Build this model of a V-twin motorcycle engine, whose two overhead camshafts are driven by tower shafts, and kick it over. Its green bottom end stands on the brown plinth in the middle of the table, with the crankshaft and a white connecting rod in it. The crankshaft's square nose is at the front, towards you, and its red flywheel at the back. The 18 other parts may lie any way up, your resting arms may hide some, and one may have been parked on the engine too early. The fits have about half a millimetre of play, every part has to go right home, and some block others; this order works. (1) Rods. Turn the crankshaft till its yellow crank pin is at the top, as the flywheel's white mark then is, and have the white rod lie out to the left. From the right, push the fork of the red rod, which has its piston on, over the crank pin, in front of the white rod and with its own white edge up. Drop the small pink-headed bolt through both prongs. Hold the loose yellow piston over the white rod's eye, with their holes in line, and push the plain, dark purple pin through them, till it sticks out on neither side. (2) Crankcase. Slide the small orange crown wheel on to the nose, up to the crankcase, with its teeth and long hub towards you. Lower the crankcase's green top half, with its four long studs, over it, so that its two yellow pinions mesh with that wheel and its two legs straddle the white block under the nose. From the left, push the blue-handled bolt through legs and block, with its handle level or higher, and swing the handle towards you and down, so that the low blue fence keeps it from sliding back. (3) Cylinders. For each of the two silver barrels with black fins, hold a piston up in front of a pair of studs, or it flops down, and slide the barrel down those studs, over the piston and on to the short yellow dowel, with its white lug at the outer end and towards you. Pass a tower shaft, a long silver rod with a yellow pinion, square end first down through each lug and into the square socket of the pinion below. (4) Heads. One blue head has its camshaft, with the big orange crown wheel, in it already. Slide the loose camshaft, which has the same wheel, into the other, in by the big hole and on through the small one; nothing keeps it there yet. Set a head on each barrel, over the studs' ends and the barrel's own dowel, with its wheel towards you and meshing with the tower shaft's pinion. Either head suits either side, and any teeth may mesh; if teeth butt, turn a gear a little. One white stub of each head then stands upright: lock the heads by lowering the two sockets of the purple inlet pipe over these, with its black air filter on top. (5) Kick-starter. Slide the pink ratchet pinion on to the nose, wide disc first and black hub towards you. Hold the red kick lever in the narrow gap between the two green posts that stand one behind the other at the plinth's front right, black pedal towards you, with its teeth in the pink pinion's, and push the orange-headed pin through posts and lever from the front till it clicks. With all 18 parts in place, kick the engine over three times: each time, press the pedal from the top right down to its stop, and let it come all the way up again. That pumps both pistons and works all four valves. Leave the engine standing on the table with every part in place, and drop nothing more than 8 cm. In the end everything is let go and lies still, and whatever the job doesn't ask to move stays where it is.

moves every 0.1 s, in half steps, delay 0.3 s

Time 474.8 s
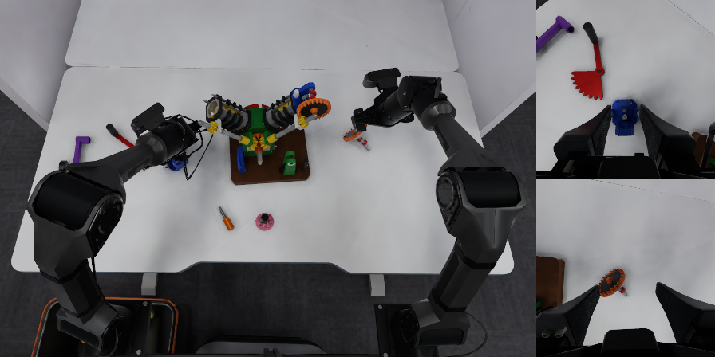C567 R572694370493596529598500522093 L442699356467588533572501569045

R472510491497476484500
R473518489493476484500
R479520487493476484500
R483524489493476482500
R487524489493482486500
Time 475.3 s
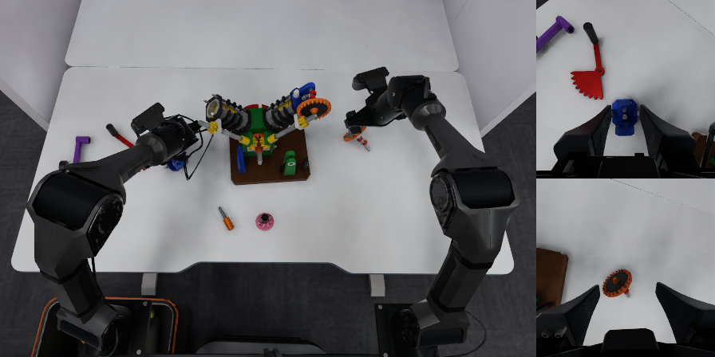C567 R567693370497596529594493534093 L442699356467588533572501569045

R491526488493482486500
R491526488491480486500
R491530488491478484500
R493528488491482486500
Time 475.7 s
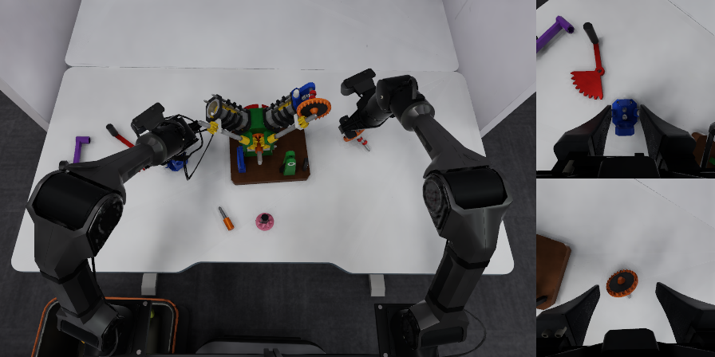C567 R564694370500596528588486545093 L442699356467588533572501569045

R494524490493478484500
R496522492495472480500
R498520492495478484500
R500520492494488490500
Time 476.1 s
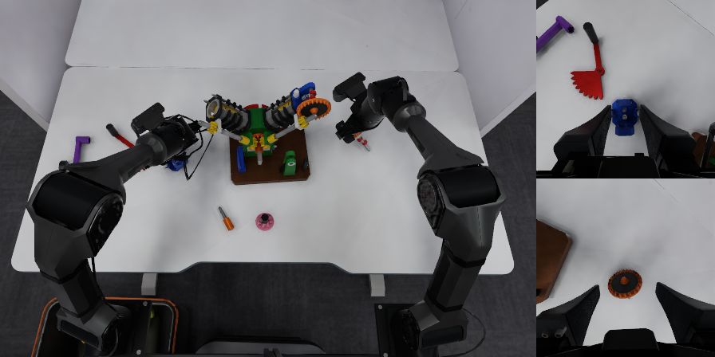C567 R563696369504596527581481555093 L442699356467588533572501569045

R504520492494496494500
R504520492494498496500
R504518492494500496500
R502516492
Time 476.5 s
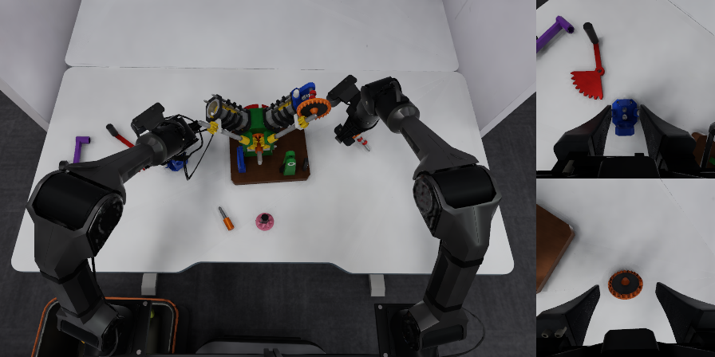C567 R562696369507596528575477562093 L442699356467588533572501569045

R502514494
R502508496
hold
hold
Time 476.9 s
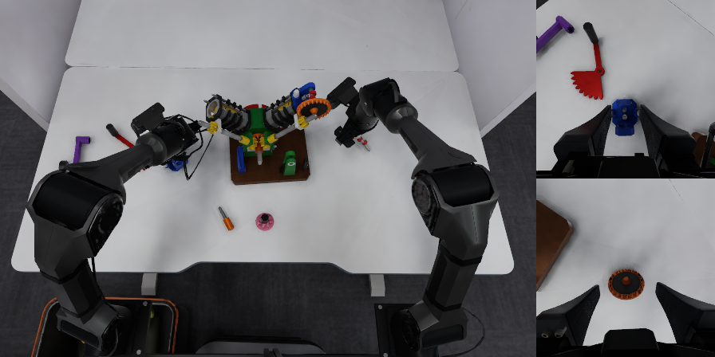C567 R562698368508596526574477563093 L442699356467588533572501569045

hold
R500510504 L496510504
R502520506 L492518506
R502524508502500502500 L490522510
R500518510 L492518510
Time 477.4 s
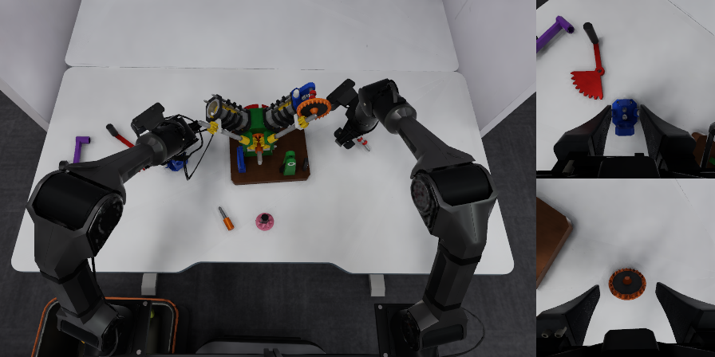C567 R563699368509596525574477564093 L442699356467589533572501569045

R500516510 L493514512
R502518506 L493514512
R502520506 L493512512
R504520506 L491514512
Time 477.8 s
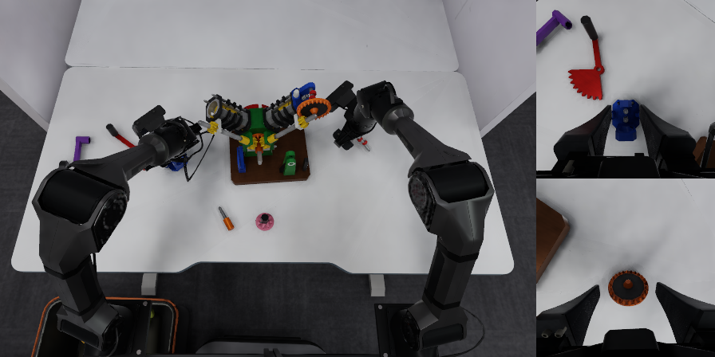C567 R562701369508596525573477564093 L441703356467589532572502569045

R506522506 L491514512
R506516504 L493508512
R506510504 L494504510
R506506502 L496500508
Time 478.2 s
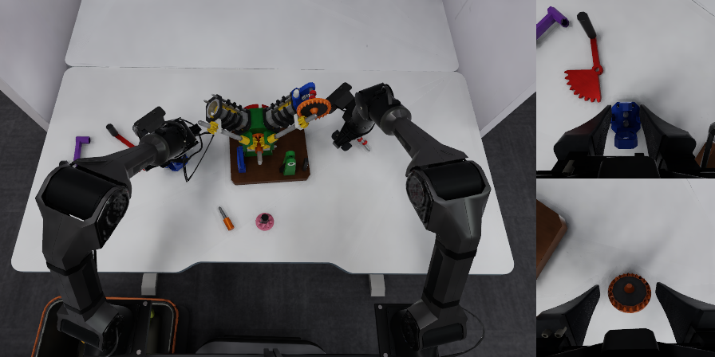C567 R562704369508596525573477564093 L440705357467589532572502569045

R506504502 L498498508
R506504502 L498498508
R506504502 L496498506
R504504500 L496500506
R502504500 L498500504
hold
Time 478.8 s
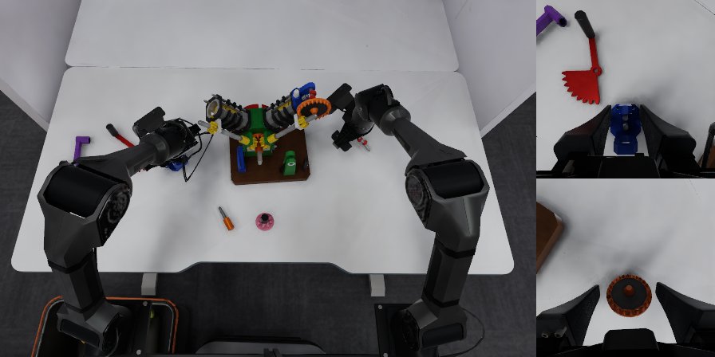C567 R562705370508596526573477564093 L440706358467589532572502569045

hold
R500500500500500500460 L500500498500498500460
R500500498500500500460 L500500500500498500460
R500500500500500500460 L500500500500500500470
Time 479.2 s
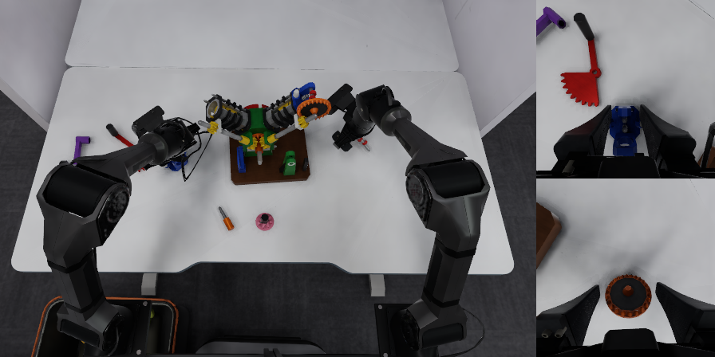C567 R563705370508596526573477564093 L440706358467589533572501569045

R500500498500500500460 L500500500500500500481
R500500498500500500460 L500500500500500500481
R500500500500500500460 L500500498500500500481
hold
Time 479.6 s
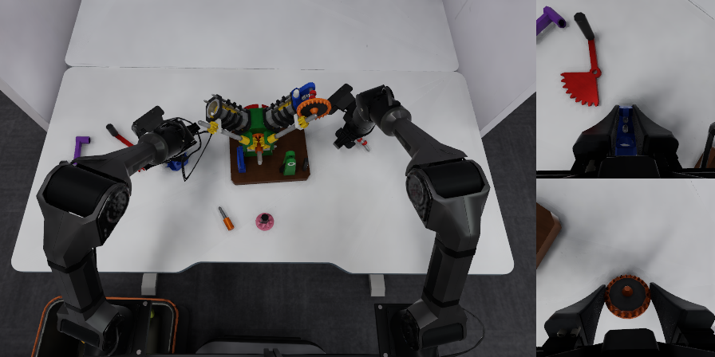C567 R563705370508596526574477564071 L440706358467589533572501569020

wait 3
R498476500 L504478500
R496450500 L508454500500502500490
R490424494504502508490 L522456493500498490490
R484400493511506517490 L533464484497494480490
R476392493515508523490 L543476478497490474490
R475398485515508525490 L548486468493488472490
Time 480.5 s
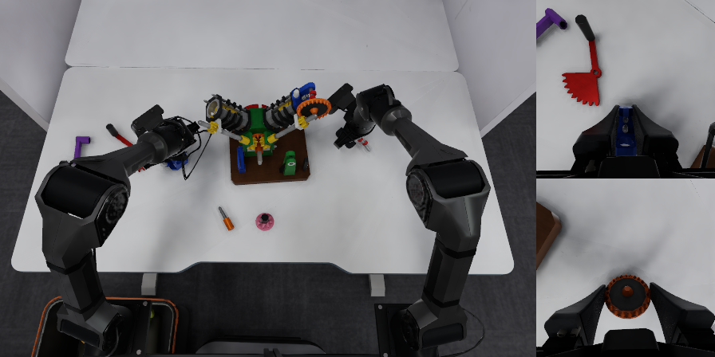C567 R563702369509597525574477563071 L440702358468589533572500569020

R479404479513506527490 L552490461491488470490
R481404475513506527490 L556494457489490471490
R483428485509502520490 L540496464491494480490
R483428483511500519490 L544498458489494481490
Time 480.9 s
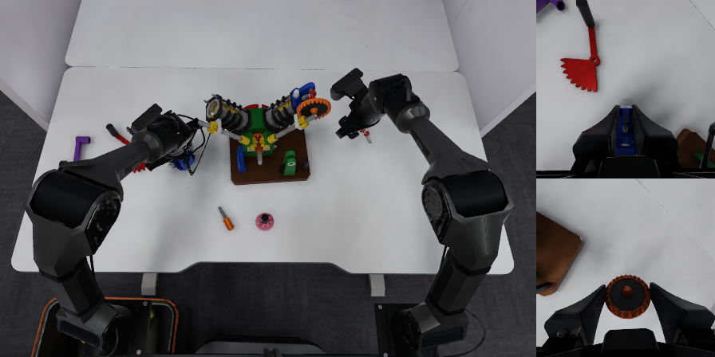C567 R560687368498594533580482558071 L447700355479594529566492575020

R483422477513498521490 L550498450487494479490
R483408473515496523490 L557496441483492475490
R485424483513496519490 L546496452487494481490
R479424479515494517490 L546496450485496481490
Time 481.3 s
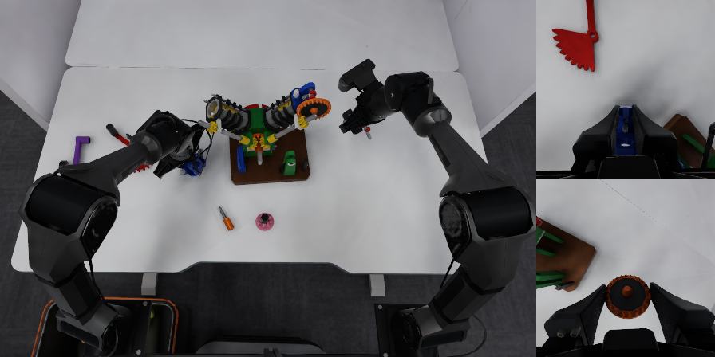C567 R558676364489592538583487555071 L453700349489597523561488578020

R477424471517490517490 L550494448485496481490
R472412465519488519490 L557492439483496477490
R475424477519490517490 L548492450485496481490
R469424477521488517490 L552490449485496479490
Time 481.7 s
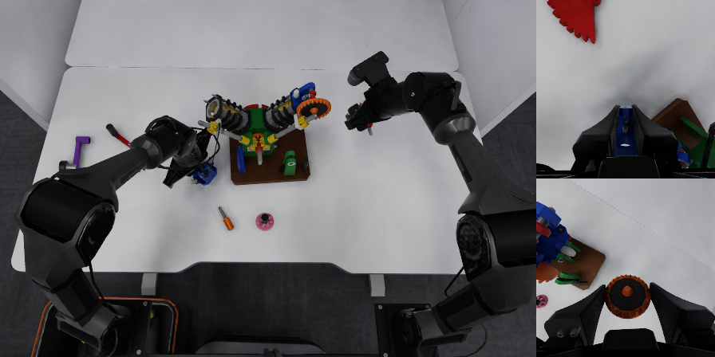C567 R556665361480587544583491556071 L460700343499599516556487582020

R463422472523486517490 L557488445483496477490
R456414468527482517490 L567484439481496475490
R465428478523486513490 L552486449485498481490
R459430476523484513490 L554482453487498479490
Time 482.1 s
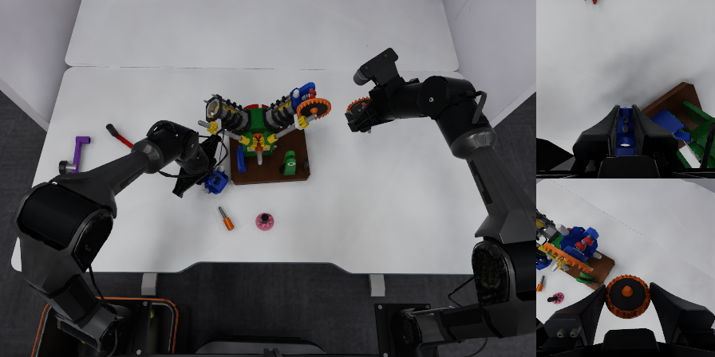C567 R553655356470581550580493559071 L468700336510599509552487585020

R451430470523482513490 L558478453485496477490
R440422463527480515490 L570474449483496473490
R451434472523484513490 L556478457487498479490
R451434470523484513490 L556474461489498477490
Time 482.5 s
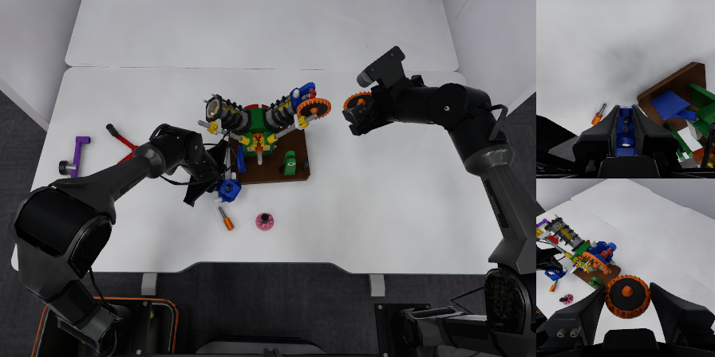C567 R548646352461574556576492564071 L476698330521598503548487587020

R446432465523482513490 L562470463487496475490
R438426457525478515490 L572464460487496471490
R450438466521482513490 L556470467489498477490
R450440462521482515490 L559462473491498474490
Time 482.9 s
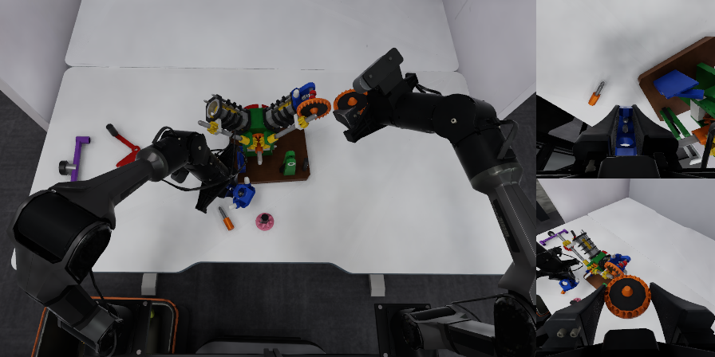C567 R541637347452565559571489569071 L485695325533595498543487589020

R448438454521482517490 L565456477491496472490
R441434447521480519490 L575450478488494469490
R445436439519480519490 L583438484488492465490
R453444432517480521490 L586430492490490460490
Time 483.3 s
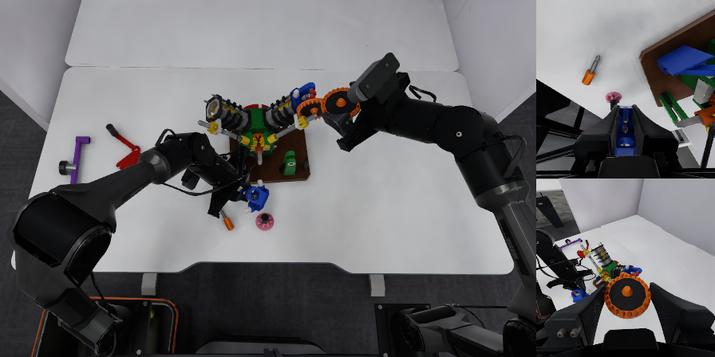C567 R533630340443556560565487575071 L494692321544590494538487592020

R461452434515482519490 L580434496492492464490
R473462441511486517490 L576430500492492462490
R483470447507488516490 L576428504492490462490
R492478456505492514490 L568434505492490464490
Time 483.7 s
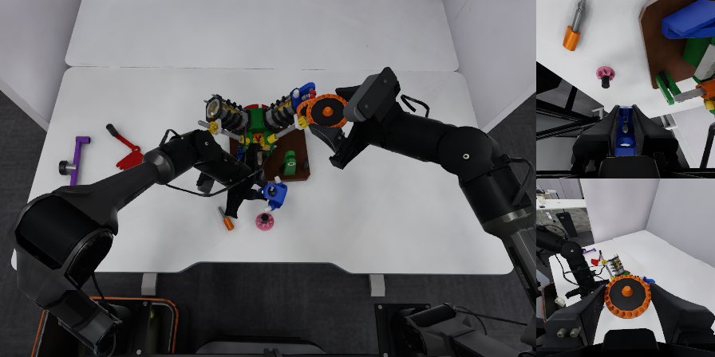C567 R526624331432546557559487580071 L505684320559580493530486595020

R496482462505492512490 L568430507490490464490
R498484464502494510490 L568426509490490462490
R501484470502494510490 L560432507490492466490
R499488480502494508490 L556432501490494466490
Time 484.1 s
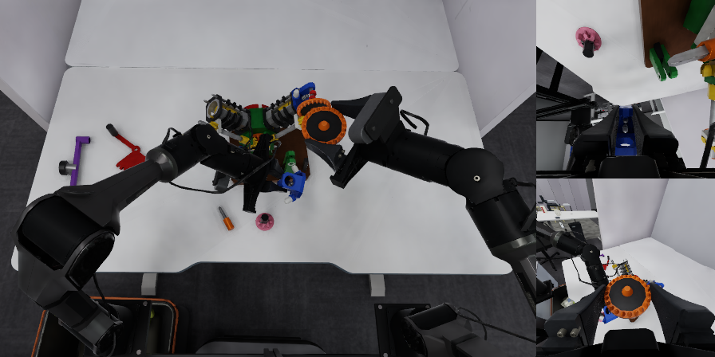C567 R525622324428541555556489582071 L515676322573569495520486597020

R497492488502496506490 L550436496488494469490
R496494490504496504490 L546438492491496470490
R494492492504496504490 L540444492491498474490
R496488494504496504490 L530456493495500480490
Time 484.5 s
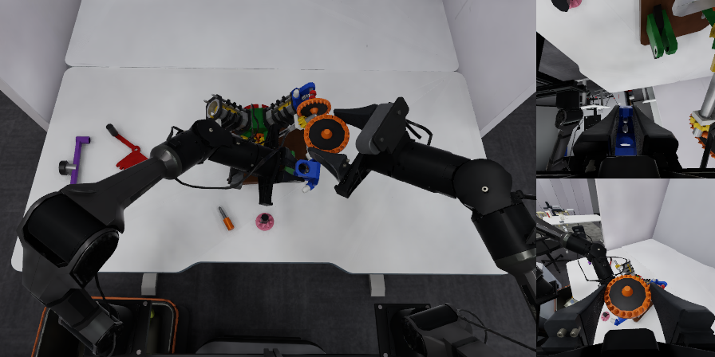C567 R525623321426539555556491582071 L523667324583556497511488599020

R496486496504498504490 L525460489495502482490
R496486496504498504490 L523464487495502484490
R496488496504498504490 L523464485495504484490
R496488496504498504490 L521464485495504484490
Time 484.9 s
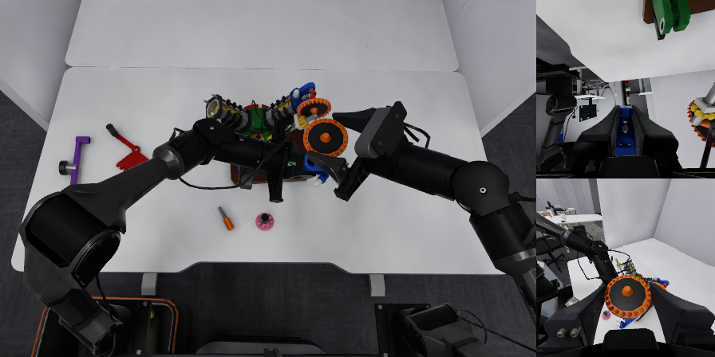C567 R525624321426540554555491583071 L527663324587549498507491599020

R496488496504498504490 L519462485495504484490
R496486498504498504490 L519462485495502486490
R498484498506498504490 L519466485497502486490
R498484498506500506490 L517470487497504488490
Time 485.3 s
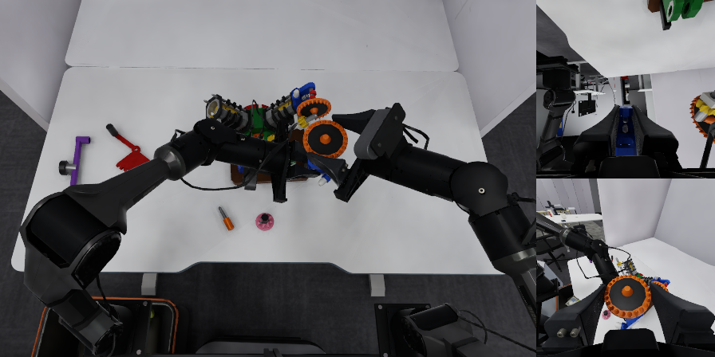C567 R525626321426540553555491583071 L528660323589545497506493600020

R496484498504500506490 L514472489500504490490
R496482498504500504490 L510476490500504492490
R496480498504498504490 L510476490500504492490
R496480498504498504490 L510476490500504492490
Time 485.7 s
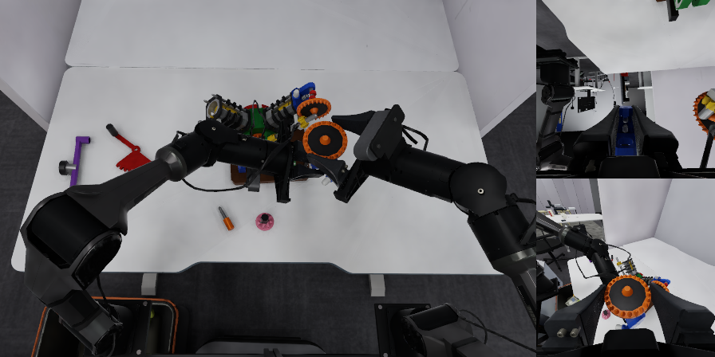C567 R525626321426540554555491583071 L530659323590543497506495600020

R498482498 L510478490500504492490
R498488496 L508480492502504494490
R498496498 L506484494
L502490498
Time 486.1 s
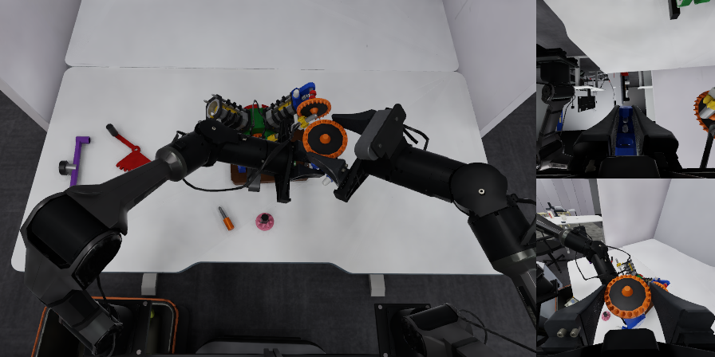C567 R525625321425538554555491583071 L530658322591541496506495600020

L500494500
L500496500
hold
hold
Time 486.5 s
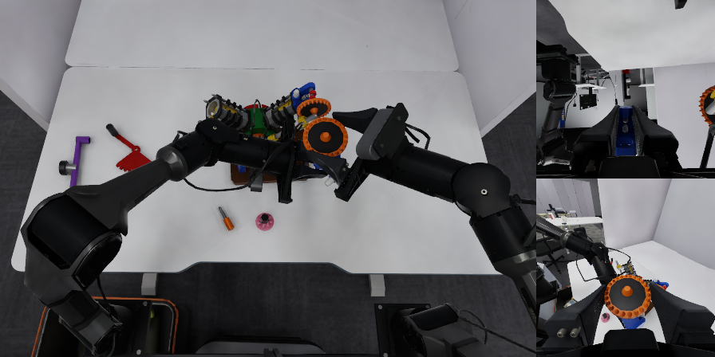C567 R525624321425537554555490583071 L531657322592540495507495600020

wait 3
R500506500
R502512500
R502514500
R502520500
R504524502
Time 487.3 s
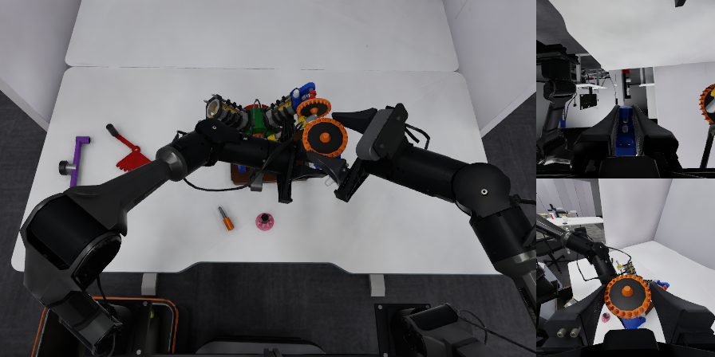C567 R525624320424537554554490583071 L531656322592540495508494600020

R506522502
R506522504
R506522504
R506518506
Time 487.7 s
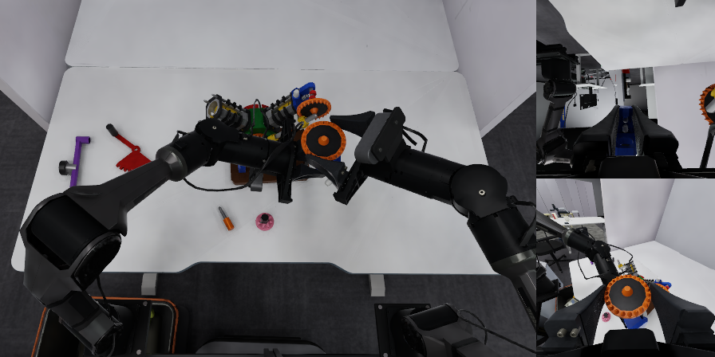C567 R525626320424537553553490584071 L531656322592540495508494600020

R508520506
R508522506
R508520506
R508520506
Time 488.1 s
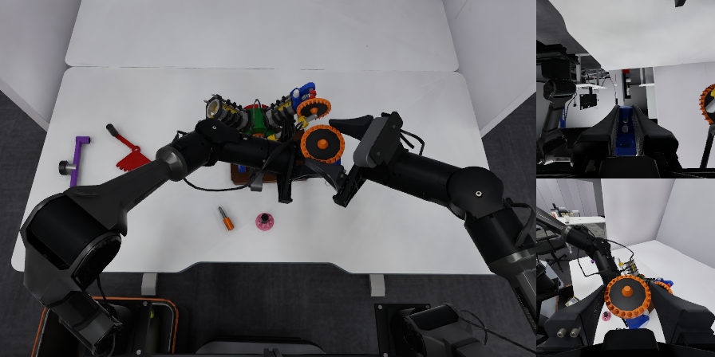C567 R525628320423537553553490584071 L531656322592540495508494600020

R508522506
R506520506
R506522504
R506524506
